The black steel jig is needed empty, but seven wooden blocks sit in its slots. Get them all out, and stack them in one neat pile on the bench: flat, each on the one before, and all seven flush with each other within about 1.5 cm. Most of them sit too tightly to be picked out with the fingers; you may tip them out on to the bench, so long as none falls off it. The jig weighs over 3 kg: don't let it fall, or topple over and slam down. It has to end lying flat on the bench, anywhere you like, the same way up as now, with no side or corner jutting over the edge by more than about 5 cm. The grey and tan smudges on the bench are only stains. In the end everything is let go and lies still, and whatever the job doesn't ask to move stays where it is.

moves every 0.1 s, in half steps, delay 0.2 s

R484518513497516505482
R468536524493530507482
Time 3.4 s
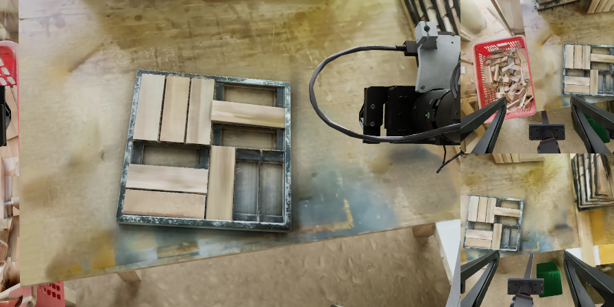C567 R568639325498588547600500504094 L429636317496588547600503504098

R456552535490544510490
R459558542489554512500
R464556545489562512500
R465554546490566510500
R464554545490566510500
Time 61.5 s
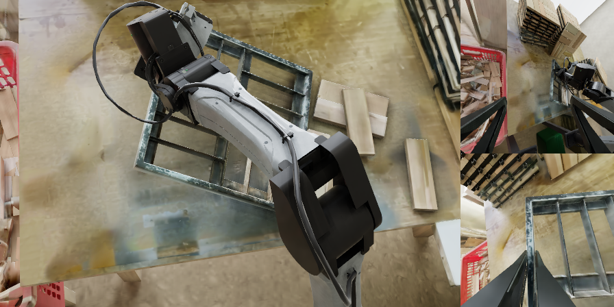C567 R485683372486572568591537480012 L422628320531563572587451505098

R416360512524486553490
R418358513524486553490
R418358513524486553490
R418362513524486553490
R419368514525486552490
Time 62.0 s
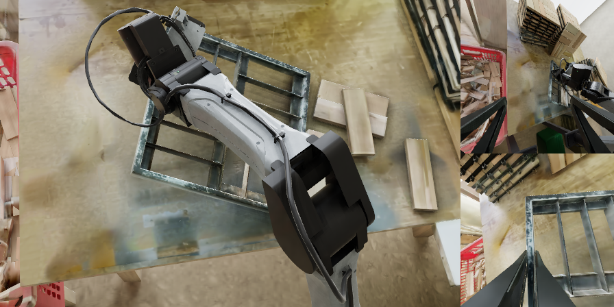C567 R484683371486573567591536480012 L422628320531563572587451505098

R422378514526484550490
R405406507524480536490
R399426508522478528490
R389456506521476515490
R386490506519474504490
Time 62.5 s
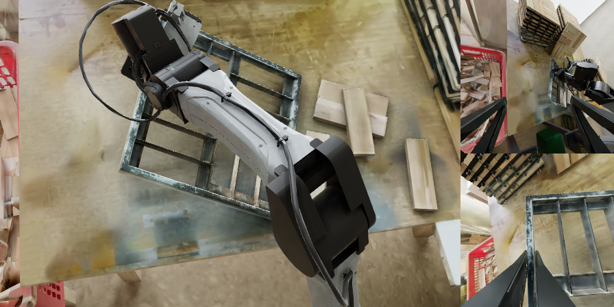C567 R479677369480572567589542481012 L422628320531563572587451505098

R397520511518478495490
R406554515515480486490
R419578519513482478490
R443570529514486480490
R447572527514488480490
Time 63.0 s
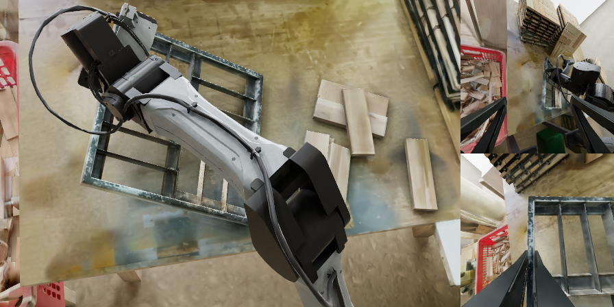C567 R461678362476572565593537494011 L422628320531563572587451505098

R445574523515488479490
R450564523515488481490
R446570518515486479490
R445572516515486479490
R450576519516488477490
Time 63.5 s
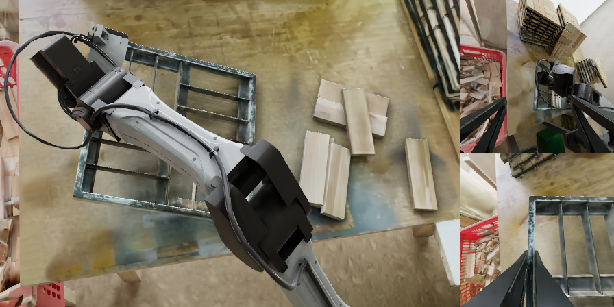C567 R455687360481575564597526497011 L422628320531563572587451505098

R454580521517490475490
R461578524517490475490
R468576529516492477490
R476570534518494478490
R483564539517496480490
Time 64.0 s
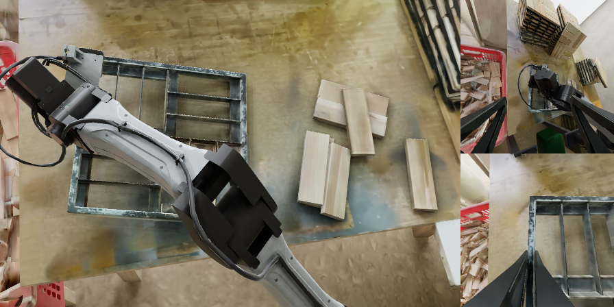C567 R449698358489577562599512502011 L422628320531563572587451505098

R485554539517496485490
R490550539517496485490
R491548538516496487490
R493550539517496485490
R494548537517494485490
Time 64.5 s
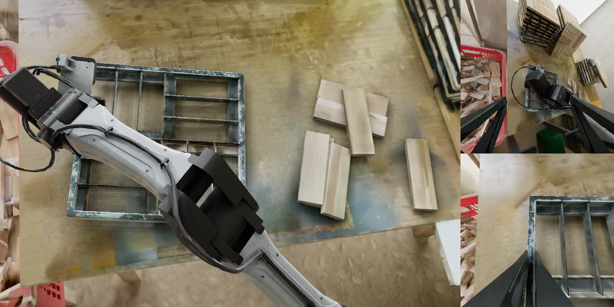C567 R448703358494578562600506501011 L422628320531563572587451505098

R495550538517494485490
R495554538517496485490
R495556538517496483490
R495554538516494484490
R498548538516494487490
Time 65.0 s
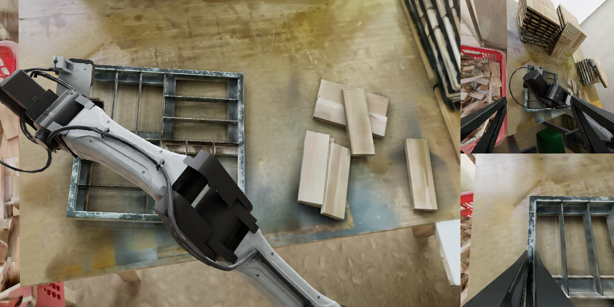C567 R447705358497578562600503501011 L422628320531563572587451505098

R498540538518494488490
R499538536517494490490
R499540536517494490490
R499540536517494490490
R498538535517494490490
R498532535516496491490
R499526533513494495490
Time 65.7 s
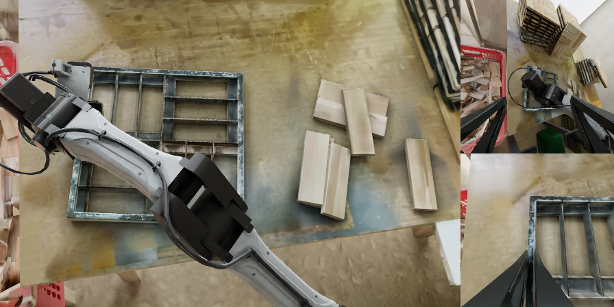C567 R447708359499577564600500501011 L422628320531563572587451505098

R499526529510494492490
R500526524507494493490
R497526518505492493490
R497524515503492495490
R498524510502492494490
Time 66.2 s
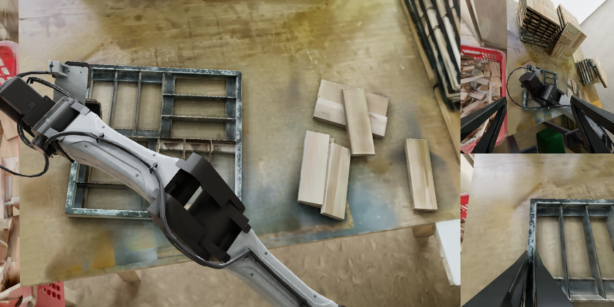C567 R446708361499573568600500501011 L422628320531563572587451505098

R500524507499492494490
R502524504496494495490
R503524502496494495490
R503524500493494495490
R504524498493494495490
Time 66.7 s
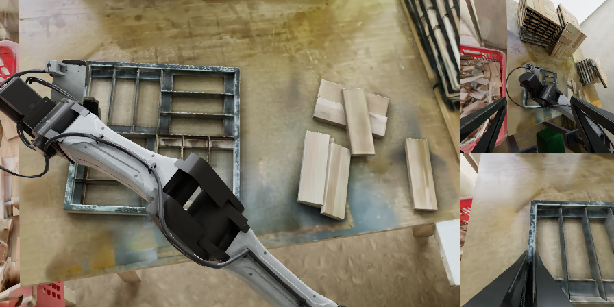C567 R445708362499571570600500502011 L422628320531563572587451505098

R504524498493494495490
R504524498493496495490
R504524498493496495490
R504524498493496495490
R504524498493496495490
R504524498493496495534
R504524498493496495534
R510534490488498496524
R527576461470498487500
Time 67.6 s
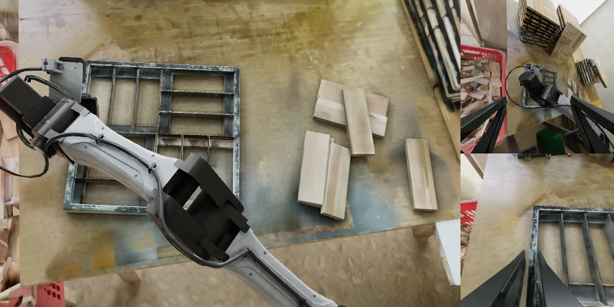C567 R442700369494562578600505504043 L422628320531563572587451505098

R533592445465498480500
R532588444464498482500
R528528449465498483500
R527466458471498485500
R544418458479500485540
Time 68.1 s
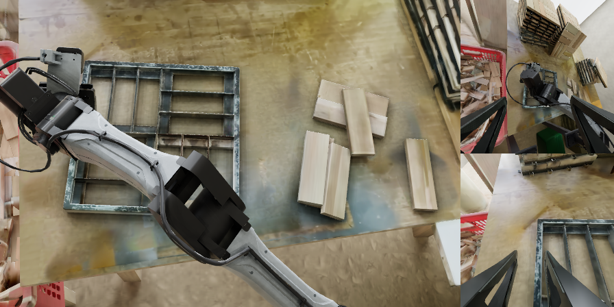C567 R443704367494566575600504504043 L422628320531563572587451505098

R566398454481500485540
R594424446479498481535
R603426450480498486516
R605430458484500489508
R601444468486498492500
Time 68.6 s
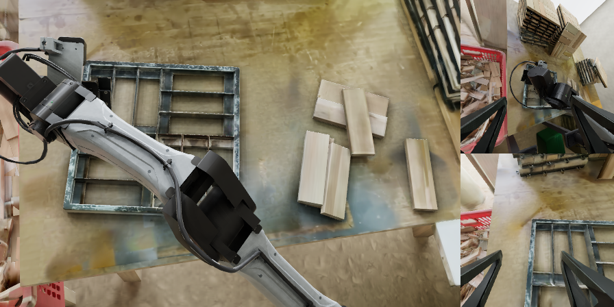C567 R453688362497571570600501504097 L422628320531563572587451505098

R599460467486496492500
R602474462484494491500
R572476470487494494500
R569472470488494496500
R573472468486494495500
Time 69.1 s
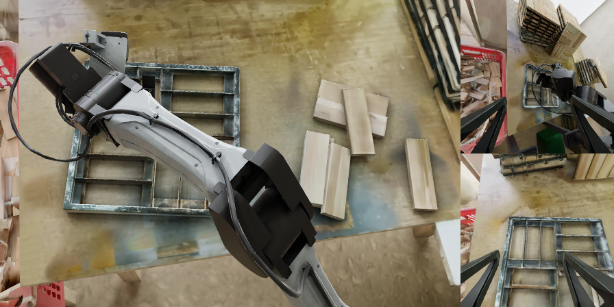C567 R469683359498574568600501502097 L422628320531563572587451505098

R595476459483494493500
R573474468487496494500
R574474467487494494500
R577478463486494492500
R595484454481492492500
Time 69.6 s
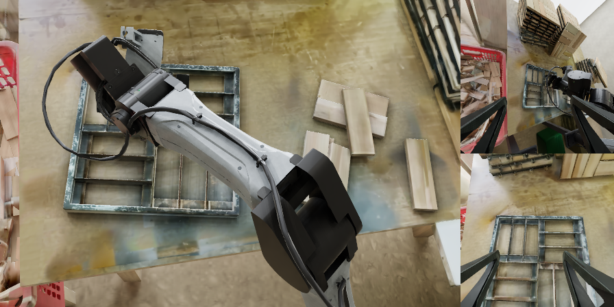C567 R480679358497575566600502502097 L422628320531563572587451505098

R577482463486494492500
R578480462485494494500
R577484456483492493500
R593488450481492492500
R574488457483494493500
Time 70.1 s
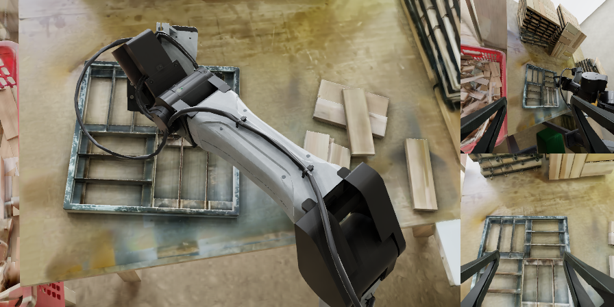C567 R494676355497577564600502502097 L422628320531563572587451505098

R575488455483494493500
R578492452480492491500
R595496444478490490500
R576496451480492491500
R575496445479492492500
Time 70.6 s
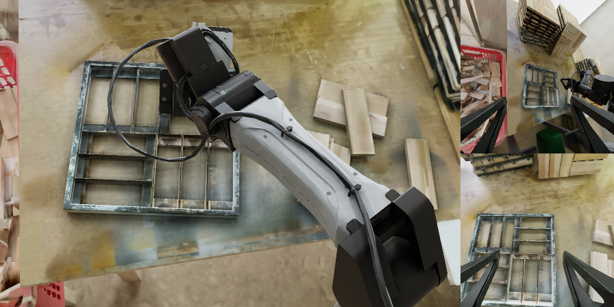C567 R508672353497578562600502502097 L422628320531563572587451505098

R576500443477490491500
R591502436474490492500
R574502442477492491500
R570500442476490493500
R572504438474490492500
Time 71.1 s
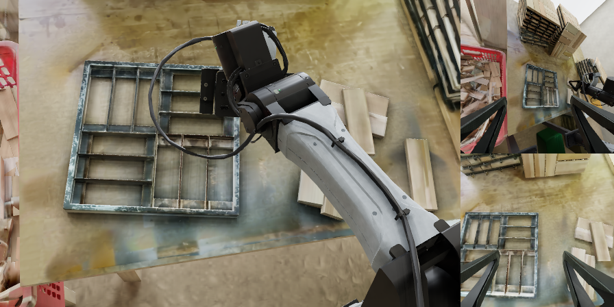C567 R524668351498579561600502500097 L422628320531563572587451505098

R586504433473490493500
R568506438475492494500
R562504436475488494500
R563506434473488496500
R578504430473488496500
